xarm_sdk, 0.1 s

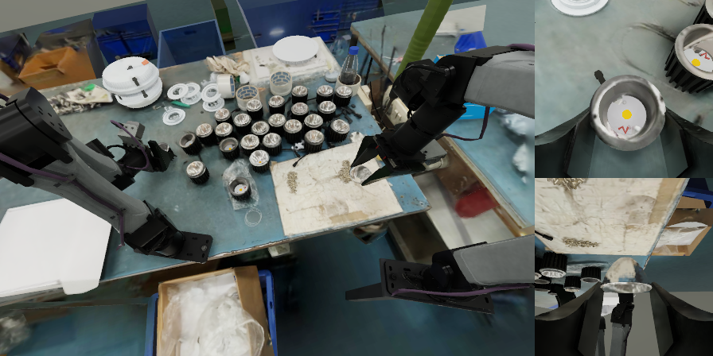R 198 -141 137, -14 30 -94, -92 -40 1, 47. L 280 462 26, 93 -11 -35, -11 -99 1, 59. Camera -89 0 571, 49 15 -86, 16 -98 -8
right.set_servo_cartesian([198.0, -141.0, 137.0, 179.6, 19.6, -66.5])
right.set_gripper_position(461)
left.set_servo_cartesian([280.5, 461.7, 26.4, 177.6, -69.6, -4.3])
left.set_gripper_position(576)

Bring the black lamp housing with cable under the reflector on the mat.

right.set_servo_cartesian([197.9, -141.0, 137.0, 179.6, 19.6, -66.5])
right.set_gripper_position(398)
left.set_servo_cartesian([279.1, 462.7, 40.1, 177.6, -69.7, -4.3])
left.set_gripper_position(457)
